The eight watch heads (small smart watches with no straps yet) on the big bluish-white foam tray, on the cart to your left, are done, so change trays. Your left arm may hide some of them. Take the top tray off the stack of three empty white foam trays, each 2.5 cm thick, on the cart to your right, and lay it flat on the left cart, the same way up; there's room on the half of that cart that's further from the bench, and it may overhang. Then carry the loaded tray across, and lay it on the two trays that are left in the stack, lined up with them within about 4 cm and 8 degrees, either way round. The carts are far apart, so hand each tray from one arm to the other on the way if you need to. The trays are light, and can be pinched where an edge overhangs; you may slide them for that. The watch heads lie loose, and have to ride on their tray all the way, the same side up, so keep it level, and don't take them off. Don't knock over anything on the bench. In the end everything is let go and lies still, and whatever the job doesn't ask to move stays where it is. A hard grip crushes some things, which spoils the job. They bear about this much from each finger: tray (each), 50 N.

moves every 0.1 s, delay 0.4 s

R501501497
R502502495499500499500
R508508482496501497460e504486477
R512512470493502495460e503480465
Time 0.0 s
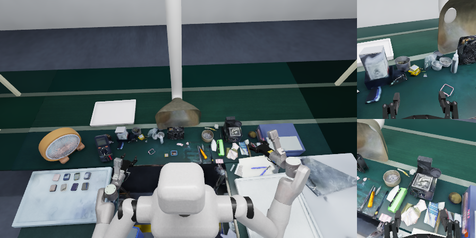C556 R606752376466556576592501540071e607760265 L414790371519527594598502480070e407755231

R519520456490503492460
R520522448488503492460
R523523444488504492472e488470450
R523522443488504492489e486466450
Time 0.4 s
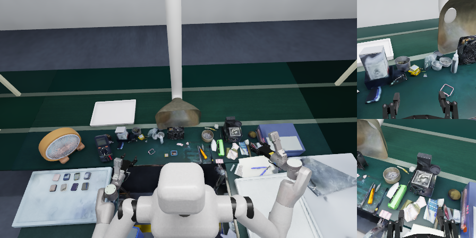C556 R608753371468559574592501539049e607757260 L414790371519527594598502480070e407755231

R524524440486504492500
R522522441487504492500
R522520442488504492500
R522518443488504493500e476462465
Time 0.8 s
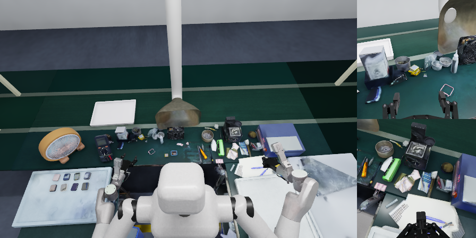C556 R617761352479571567593495535000e605748243 L414790371519527594598502480070e407755231

R518514453490503494500e481461471
R515513460491503495500
R508507476495502497500
R505503488e496481492
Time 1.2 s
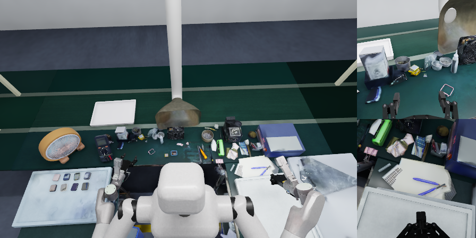C556 R627768330491583555594489532000e597738229 L414790371519527594598502480070e407755231

R502501496e500484495
R501502496
hold
hold
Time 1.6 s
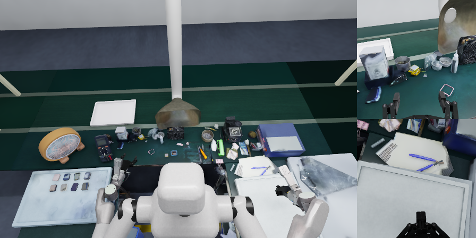C556 R632772318498588548594486530000e592729221 L414790371519527594598502480070e407755231

hold
R501501501
R501502502501499498500
R500509506505497494500
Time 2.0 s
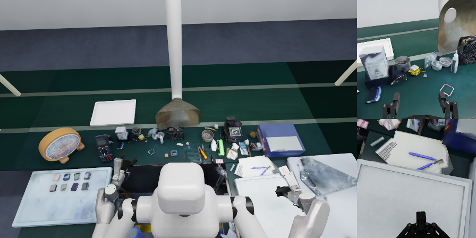C556 R632772317498588547594486530000e592725220 L414790371519527594598502480070e407755231

R499514510508495491500
R496519513511494489500e473519495
R495521515514493488500
R491522514515493488500
R490520514515493487500
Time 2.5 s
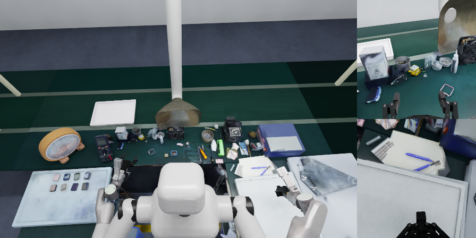C556 R633775319502586551592478532000e589727219 L414790371519527594598502480070e407755231

R486518514515494487540
R484517513515495487540
R479514512515497487540
R476511511515497487528e467501499
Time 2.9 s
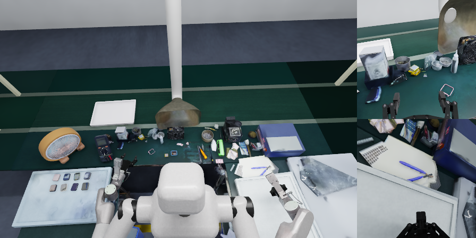C556 R632783325512573567581454536000e576735217 L414790371519527594598502480070e407755231

R469505510515498487515e468493498
R464505506513498487506
R457499504512499488500
R454494503512500488500e490468489
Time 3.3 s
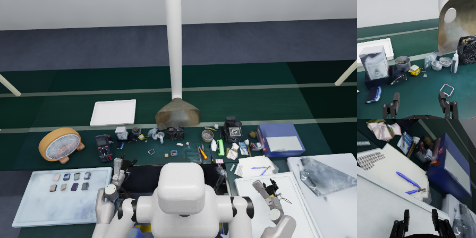C556 R626788330520552583566431528045e560741217 L414790371519527594598502480070e407755231

R449495497509500487500e500461486
R449498493507502488500
R452502488505505488500
R456506484504508488500e501486496
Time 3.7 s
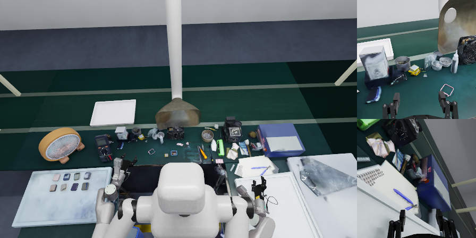C556 R612787333527529592549414513055e549737216 L414790371519527594598502480070e407755231

R462517478502510489500e504496498
R466524476500511489500
R475530476498512489500
R481533478497513490500e502527507
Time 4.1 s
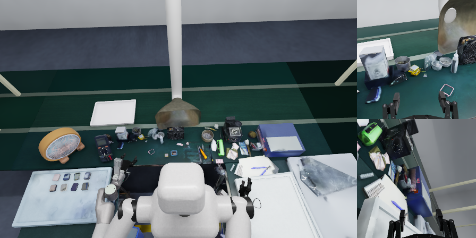C556 R593785330536511593529404500055e547727213 L414790371519527594598502480070e407755231

R487532483497510491500e506528508
R491530487497507493500
R496522491498505495500
R498516495498504497500e508517506
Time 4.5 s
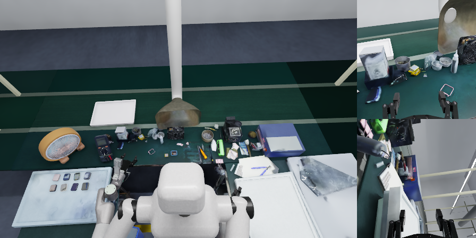C556 R583794319553503585511401497055e547729214 L414790371519527594598502480070e407755231

R499509498499503498500e516513503
R498504502
R499501503
Re506502500
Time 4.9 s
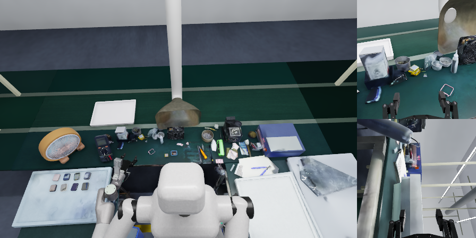C556 R580804312562501578501400500055e547738217 L414790371519527594598502480070e407755231

Re505502500
hold
hold
hold
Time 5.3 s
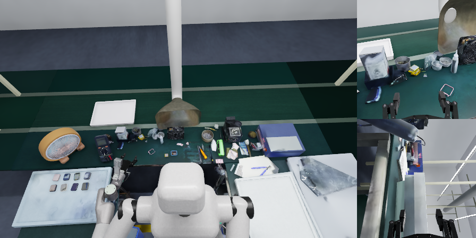C556 R580806312563500577500400500055e551741217 L414790371519527594598502480070e407755231

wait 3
R501500499
R503500498
R510500496e521500498
R517499495e527499497
R517497497
R518497496
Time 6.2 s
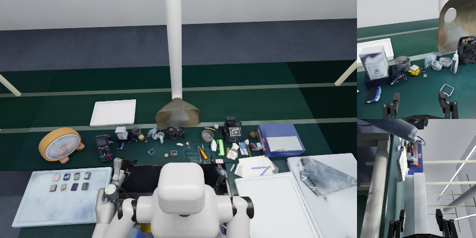C556 R580806312563500577500400500055e553741217 L414790371519527594598502480070e407755231

R516498495
R513498496
R507499497e510497499
R504500498e509499500
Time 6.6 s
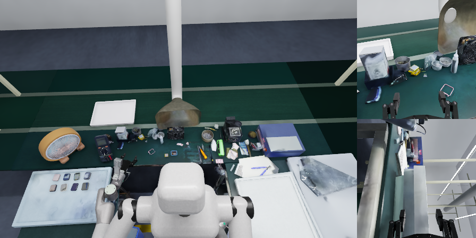C556 R586806311563500577500400500055e559741217 L414790371519527594598502480070e407755231

R500499500500499500460
R500499500500499500460
R500499500500500500460
R500500500500500500475
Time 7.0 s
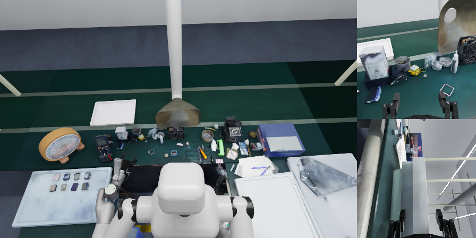C556 R591805310563500577500400500055e563740216 L414790371519527594598502480070e407755231

R500500500500500500476
R500500500500500500476
hold
hold
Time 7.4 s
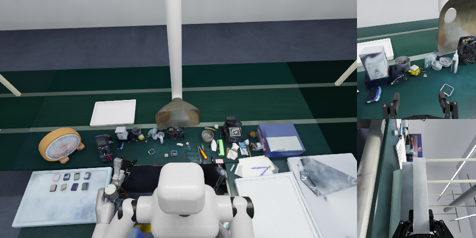C556 R591805310563500578500400500025e564739216 L414790371519527594598502480070e407755231

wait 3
R500498500
R500496500
R500488500
R500481499
R500475499
R500473499
R500480499
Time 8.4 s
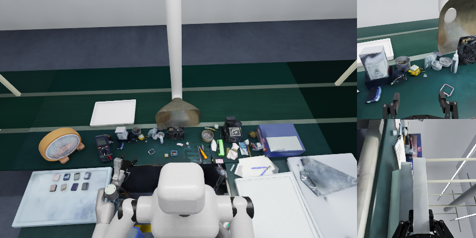C556 R591804310563500578500400500025e564738216 L414790371519527594598502480070e407755231

R500488499
R500495500
R500498500
hold
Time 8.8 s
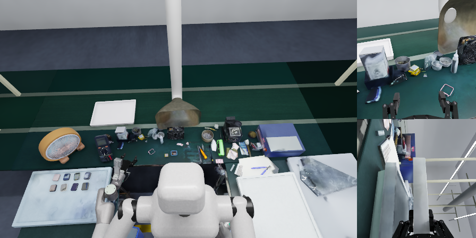C556 R591795310563500578500400500025e565732214 L414790371519527594598502480070e407755231

hold
R500498501 L500500500500500500490
R500498503 L500500500500500500490
R502494511500496500490 L500500500500500500493
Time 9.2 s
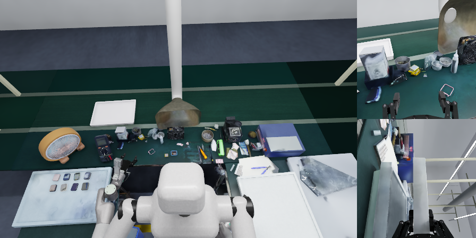C556 R591793310563500578500400500025e566730213 L414790371519527594598502480070e407755231

R504490518500494500490
R506482528501490499490 L502498500501501501500
R508479536501487499490 L504496501502502501500
R508475543501484499490 L511491502505504503500
R507472547501482499490 L516487503508507505500
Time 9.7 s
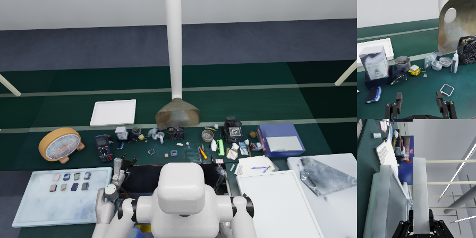C556 R591792312561501579501400501025e568729213 L414790371519527594598502480061e407755231

R505471548501481499490 L524481504511510507500
R503472548501481499490 L527478505513511509500
R499474547501480499490 L531476504514512509500
R496474546501480499490 L532475503514513509500
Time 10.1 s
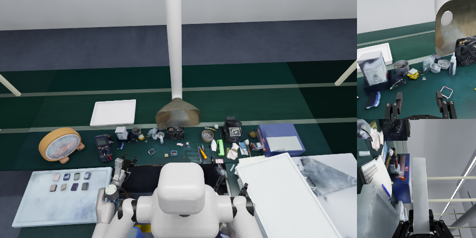C556 R594784327545501589501400501025e582727216 L416788371522523595597506476061e407755232

R490476543501479499490 L532476502515513509500
R485476541501479499490 L532476501515513509500
R479477539500479499490e517502516 L532478500515513509500
R475477537501479499490e512510514 L532477499515513510500
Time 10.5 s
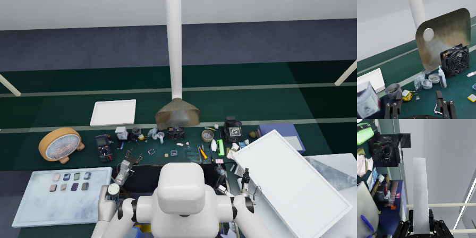C556 R594775346520501598501400501025e599722224 L427778373535509593590525464061e405756234

R473473534503480499490 L532479498515512510500
R470474532502480499490 L532478498515513510500
R465473527501479499490e517509523 L532479497515513509500
R463471524502479499490e515511523 L532480496516513510500
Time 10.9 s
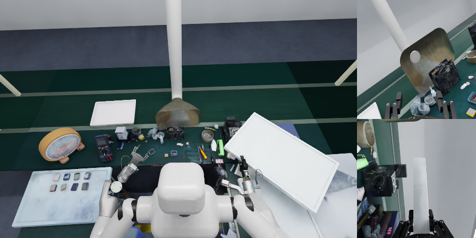C556 R586767362490502600501400502025e610720233 L441769374552496585577546456061e402758239

R463468521503481499490 L532482495516513510500
R461468519502480499490 L531482495516513510500
R458472514502479499490 L530483494515513510500
R458475511502479499490 L530483494515513510500
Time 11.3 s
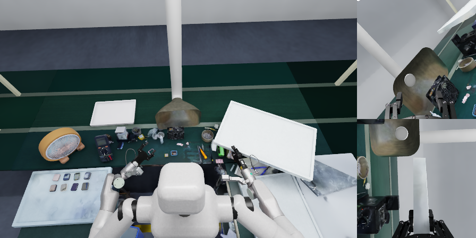C556 R572758372462502592501400502025e617723242 L454760373568488573560566455061e399761247

R458482508501478499490 L529485493516513510500
R458486506501478499490 L528486493516514510500
R459493503501478499490 L527487493516513510500
R460498500501477499490 L527487493516513510500
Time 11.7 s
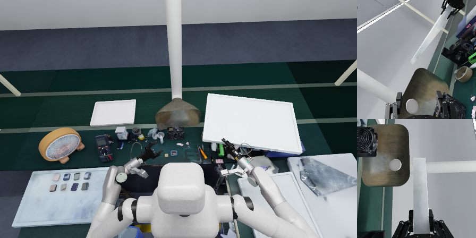C556 R556747378438501578501400501025e624722256 L467754370582486556541583462061e396764257

R463502497501477498490 L526488493516513509500
R466504496500477498490 L524489493516513510500
R472505495500480498490 L521491495513511508500
R477507495500483498490 L518493496512509507500
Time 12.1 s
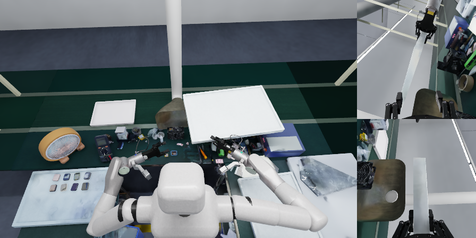C556 R540743378417499555501400501025e630714277 L478749367593489536521595476061e395766269

R484504496500488499490 L512495497509507505500
R490502498500492499490 L508496498506505503500e497494515
R496500500500496500490 L504498499503502502500e495493508
R498499501
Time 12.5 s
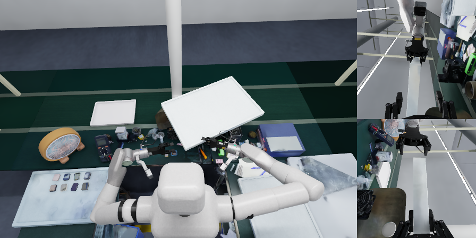C556 R527743376404500529500400500025e628701301 L487745364598496518505600493061e394766281

hold
hold
hold
hold
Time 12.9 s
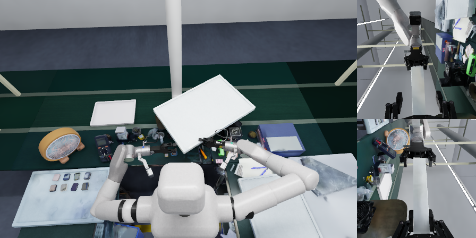C556 R524744375402500519500400500025e625698309 L490744364599500513500600500061e394765287

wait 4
L503500500
L505500501
L513499501
L520499501
L523498500
L523498500e509505512
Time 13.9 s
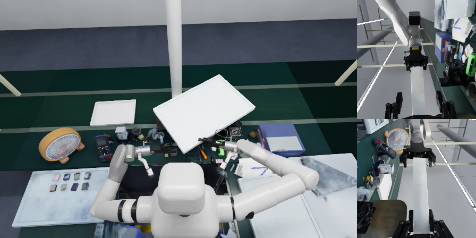C556 R524744375402500519500400500025e625698309 L491744364599500513500600500061e394765287

L516498500e505502510
L510498499
L504499500500501500460
L502499500500501500460
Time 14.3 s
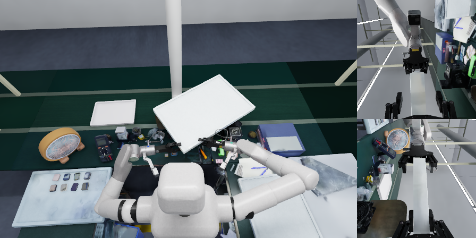C556 R524744375402500519500400500025e625698309 L498744365599500513500600500061e397768290

L500500500500500500460
L500500500500500500469
R501501500500500500478 L500500500500500500477
R501501500500500500478 L500500500500500500477
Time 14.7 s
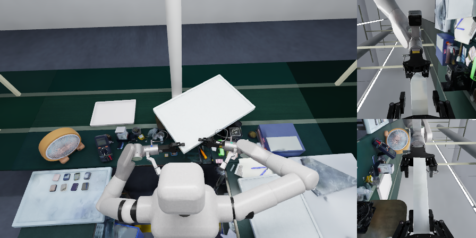C556 R524744375402500519500400500025e625698309 L502744365599500512500600500040e398768293

R501501500500500499478 L500500500500500500477
R500500500
hold
hold
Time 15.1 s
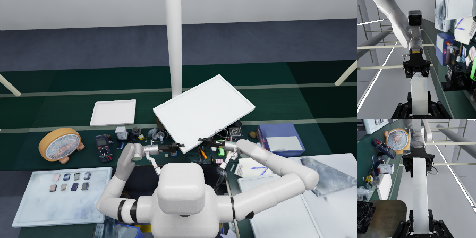C556 R524744375402500519500400500024e625698309 L502744365599500512500600500023e398768293

hold
R500501500500500500536
R500501500500500500536
R500501500500500500529 L500500500500500499476
R500501500500500500510 L500499500500500499476
L500498500500500499476
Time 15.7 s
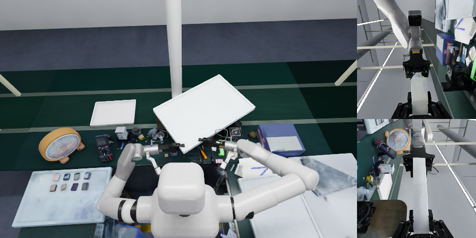C556 R524744375402500519500400500028e625698309 L502744365599501512499600500025e399768293

hold
hold
hold
hold
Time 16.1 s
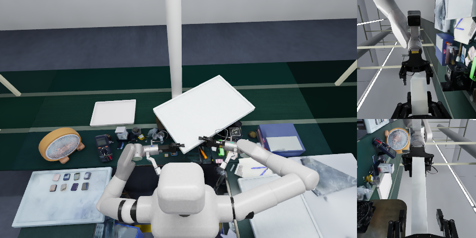C556 R524744375402500519500400500057e625698308 L502744365599500512500600500025e399768293

hold
R504500497
R507500494
R521498483
R533498473
R540496472 L500500498
R541494473 L499500497
R532494480 L493501491
R523493487501502502500 L488503486500501501490e484490486
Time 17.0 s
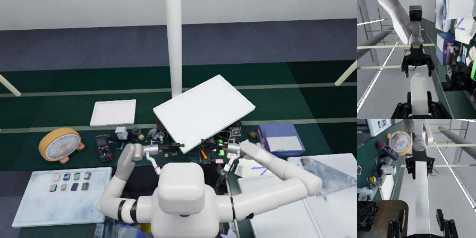C556 R530745370402502518498400500057e627702301 L502744365599500512500600500025e399768292

R512496493 L480504475e477484474
R506498498 L473506467499502501490
R502498499 L465507458
R501498500 L461509454
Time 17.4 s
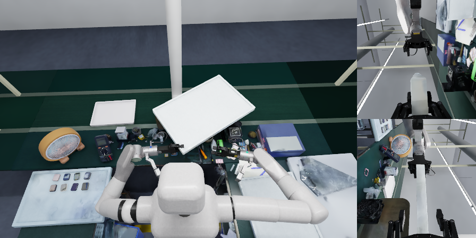C556 R544744360402501518499400501057e631713280 L500743363599499512501600500025e397767289

Re501495502 L458510451
Re501494503 L456511452
R500502499 L453511457498495502490e496450429
L450509462498491501490e492423433
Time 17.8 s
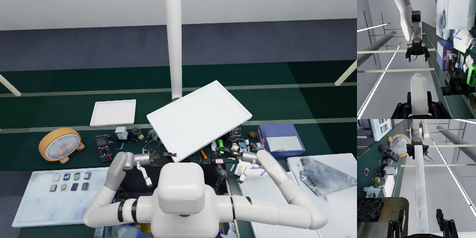C556 R546744359402501519499400500057e630715276 L489744348600498510502600501025e389759273

L449509474498487502490e502426439
L445509485497481502490e519444441
L451506509497476502490e522462455
L461504528497474501490
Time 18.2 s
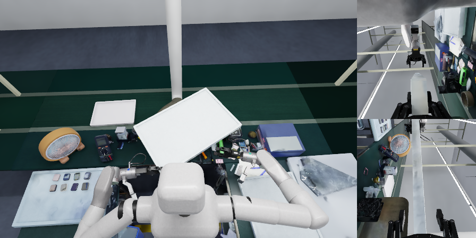C556 R546744359402501519500400500057e630714276 L472745331599498513502600502025e389747247

L467500534499476500490
L467499535499477501490
L462497532499477501490
L458496527500477501490e520511484
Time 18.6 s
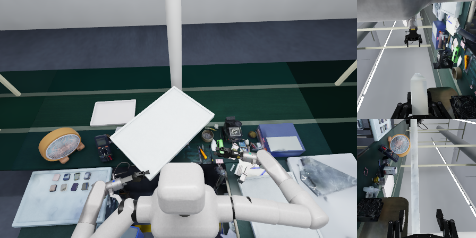C556 R546744359402500519500400500057e630714276 L454747330592499540501600500025e393729229

L453495521500477501490e526519482
L449489519501478500490
L445489513501478500490
Re501495502 L442492508500478501490e526515487
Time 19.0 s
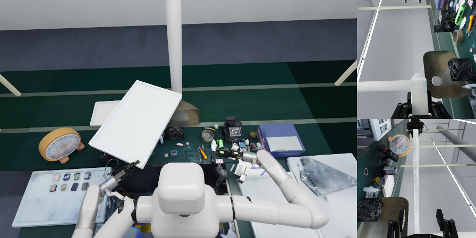C556 R546744359402500519500400500057e630714277 L438746343574500568500600499025e398725223

Re501494502 L440492502499478501490e529520488
R499503498 L439486499501478500490
L440487493500479501490
L441489489499479501490e523511493
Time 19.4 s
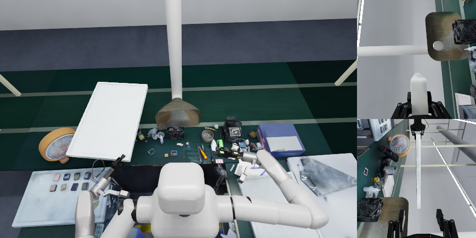C556 R546743359402500519500400500057e630714277 L417742349549500587501600500025e407729218

L441488485499479501490e525516494
L442484482502478500490
L444485477501478501490
L447488474500479501490
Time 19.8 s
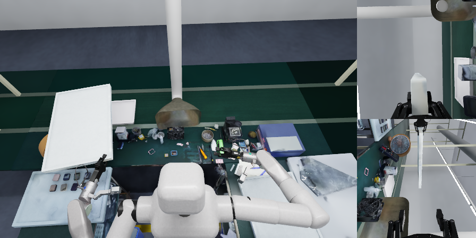C556 R546744359402501519499400501057e630713277 L393737347521501598501600499025e417733213

L450491470499478500490e524512497
L453494467499478500490e526516499
L458498462501478501490
L462506460500478501490
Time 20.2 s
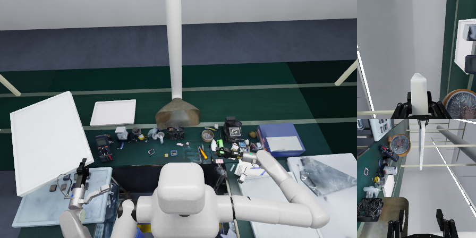C556 R546744359402500519500400500057e630713277 L370731338490499600500600501025e427736211

L469520459500478500490
L476529460500479500490
L485543463500481498490
L492551465501482499490
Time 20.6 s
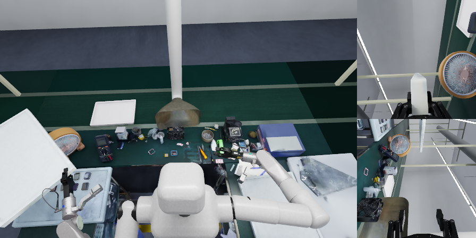C556 R546744359402500519500400500057e630713277 L352730324460500592500600500025e437740211

L500558469501484499490e523482495
L503561471501486498490e505465485
L511568472497489497490
L514566473498490497490
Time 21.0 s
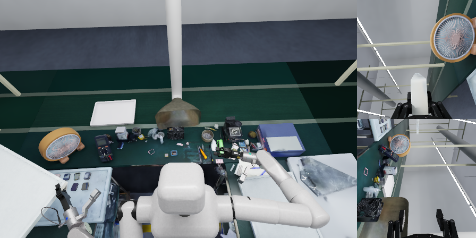C556 R546744359402500519500400500057e630713277 L344743307435500576499600499025e451744212

L517562471499490498490e498491497
L520561469498491498490e496495498
L525559468498492498490
L527555466498492499490
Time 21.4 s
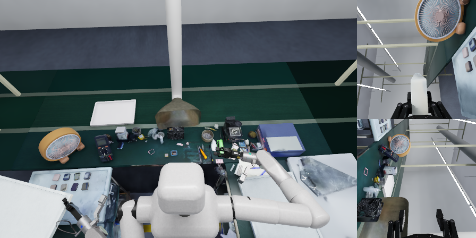C556 R546744359402500519500400500057e630713277 L346765295421498562499600501025e457738211

L530550462498492499490e498499499
L533546461499493498490e496498499
L532538463498494498490
L530531465498495499490
